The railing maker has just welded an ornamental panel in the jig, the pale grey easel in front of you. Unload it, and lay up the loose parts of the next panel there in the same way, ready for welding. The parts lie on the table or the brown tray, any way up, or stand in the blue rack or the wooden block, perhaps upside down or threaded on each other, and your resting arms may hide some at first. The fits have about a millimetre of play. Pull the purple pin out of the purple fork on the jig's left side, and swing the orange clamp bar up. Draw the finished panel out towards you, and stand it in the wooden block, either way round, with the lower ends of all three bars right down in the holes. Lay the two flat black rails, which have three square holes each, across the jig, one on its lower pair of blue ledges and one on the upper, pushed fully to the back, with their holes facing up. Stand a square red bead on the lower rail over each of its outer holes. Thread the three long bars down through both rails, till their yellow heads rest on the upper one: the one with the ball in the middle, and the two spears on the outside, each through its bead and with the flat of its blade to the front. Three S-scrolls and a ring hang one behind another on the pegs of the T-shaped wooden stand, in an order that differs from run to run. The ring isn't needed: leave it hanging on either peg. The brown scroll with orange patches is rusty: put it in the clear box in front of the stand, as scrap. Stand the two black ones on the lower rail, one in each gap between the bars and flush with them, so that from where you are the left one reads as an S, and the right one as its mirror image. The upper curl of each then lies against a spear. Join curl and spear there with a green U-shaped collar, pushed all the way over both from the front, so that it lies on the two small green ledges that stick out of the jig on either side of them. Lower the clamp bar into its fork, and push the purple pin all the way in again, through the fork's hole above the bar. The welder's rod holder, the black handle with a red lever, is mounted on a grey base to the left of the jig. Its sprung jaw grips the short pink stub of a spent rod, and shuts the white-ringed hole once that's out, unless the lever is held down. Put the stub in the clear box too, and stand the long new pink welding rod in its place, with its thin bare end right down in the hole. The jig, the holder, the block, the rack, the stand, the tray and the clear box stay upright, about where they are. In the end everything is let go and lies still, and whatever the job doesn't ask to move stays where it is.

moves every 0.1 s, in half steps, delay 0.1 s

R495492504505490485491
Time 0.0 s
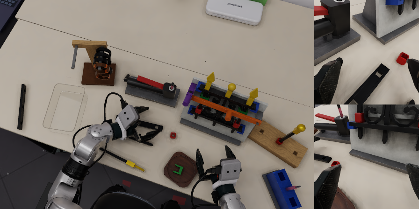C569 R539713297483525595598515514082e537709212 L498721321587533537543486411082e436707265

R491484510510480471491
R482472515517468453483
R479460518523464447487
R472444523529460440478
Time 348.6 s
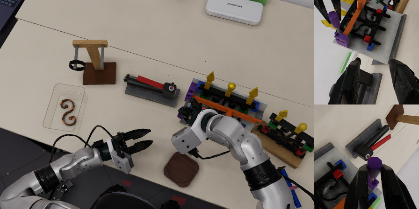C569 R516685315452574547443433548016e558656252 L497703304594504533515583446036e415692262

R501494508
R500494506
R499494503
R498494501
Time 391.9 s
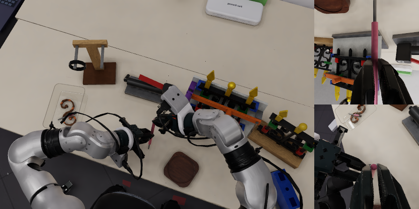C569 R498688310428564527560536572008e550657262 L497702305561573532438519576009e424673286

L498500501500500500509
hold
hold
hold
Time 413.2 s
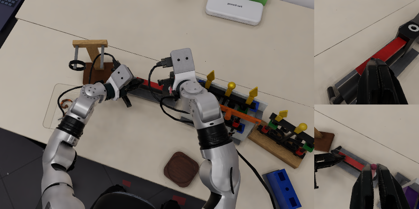C569 R511683343480567572597504523008e531653270 L490714351579542545550499413000e437688287

R497470499
R497472497
R503484503505500496493
R507498506511500496493
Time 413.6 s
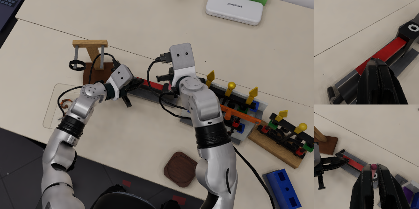C569 R510677343479566573597505523008e530651270 L490714351579542545550499413000e437688287

R501504508515500494493
R494500507516498496493
R489496504512496498493
R492494503506498498493
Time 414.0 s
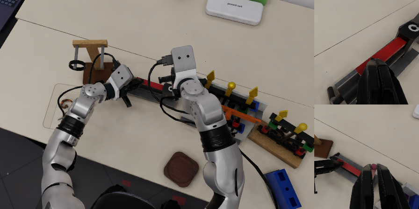C569 R512679344482560578597500523008e534654270 L490714351579542545550499413000e437688287

R494496500
hold
R496496500
R496496500
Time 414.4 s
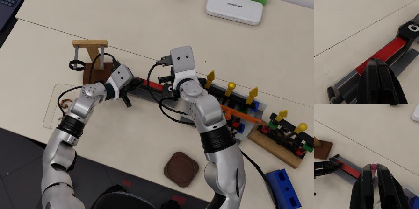C569 R512679344482560578597499523008e534654270 L490714351579542545550499413000e437688287

R496496500
R496496500
R496496500
R496496500
R496496500
R496496500
R496496500
R496498500
R496498500
R496498500
R496498500
R497498499
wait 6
R498498501
R496498500
R494498500
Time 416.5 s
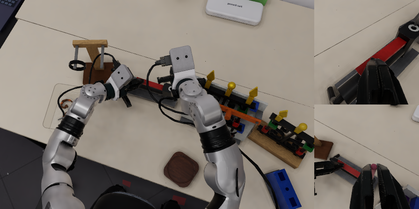C569 R511678344482560578597499523008e534654270 L490714351579542545550499413000e437688287

R494500500
R494506500
R498512501
R498514501
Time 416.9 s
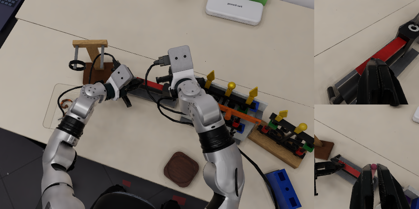C569 R510678344482559578597499523008e534654270 L490714351579542545550499413000e437688287

R498518501
R500518500
R502518499
R502518499
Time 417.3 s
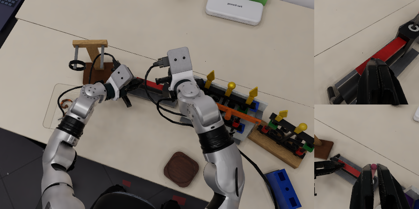C569 R510680344482559578597498524008e534655270 L490714351579542545550499413000e437688287

R500500500500500500493
hold
hold
R500504500
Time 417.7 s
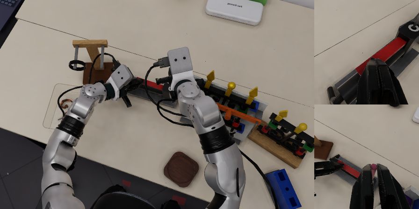C569 R510679344482559579597498524008e534655270 L490714351579542545550499413000e437688287

R500504500
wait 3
R497502499
R497500497
R497500497
R495500498
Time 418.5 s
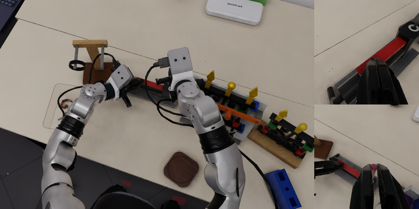C569 R510680344482559578597498524008e534655270 L490714351579542545550499413000e437688287

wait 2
R500502500
R500506500
R500508500
R500512500
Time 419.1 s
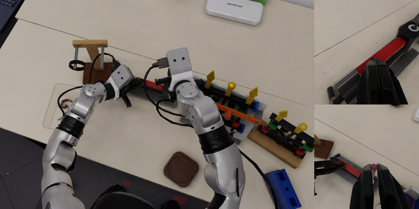C569 R510680344482559579597498524008e534656270 L490714351579542545550499413000e437688287

R500514500
R502516499
R502514499
R502516499
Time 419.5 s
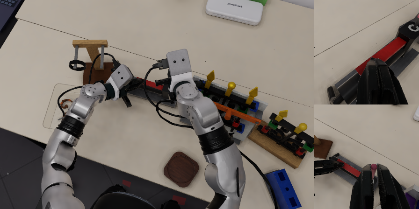C569 R510682344482559579597498524008e535657270 L490714351579542545550499413000e437688287

R502516499
R500518500
R500518500
R503518501
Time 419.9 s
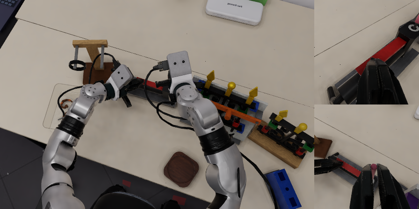C569 R510684344482559579597498523008e536659270 L490714351579542545550499413000e437688287

R500518500
R498516501
R500512500
R500508500
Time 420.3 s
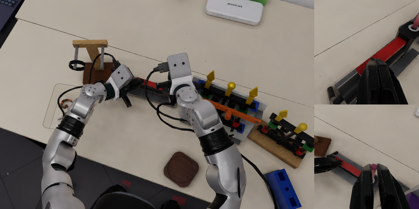C569 R510686344482559579597499523008e536660270 L490714351579542545550499413000e437688287

R499506498
R499506498
R499508498
R500508500
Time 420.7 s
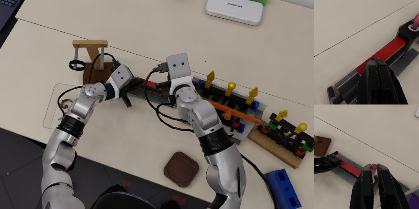C569 R510686344482559579597498524008e536660270 L490714351579542545550499413000e437688287

R502506499
R502506499
R500506500
R502506499
R502508499
R500508500
R500506500
R500506500
R502508499
R500508500
R500506500
R502506499
R500508500
R500506500
R502506499
R500508500
R499508498
R499506498
R499506498
R500506500500500500522
R500506500500500500522
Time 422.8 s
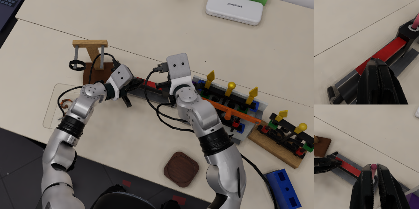C569 R510686344482559579597498524013e536660270 L490714351579542545550499413000e437688287

R502506499500500500515
R502506499
R500506500
R503504501
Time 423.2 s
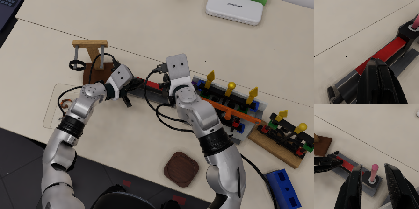C569 R509686344481559579597498524028e536660270 L490714351579542545550499413000e437688287

R504504500
R505494485
R508482469499500503500
R510472458500494506500
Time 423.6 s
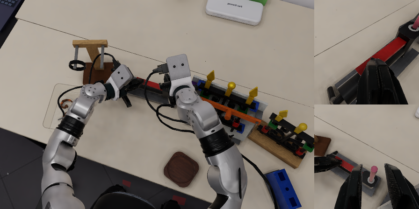C569 R511685342483559579597497523028e539661269 L490714351579542545550499413000e437688287

R509470456505490507500
R519468454514482514500 L504486499
R527466452522474520500 L508474499
R532482431524474525513e581558425 L510464498501500497500
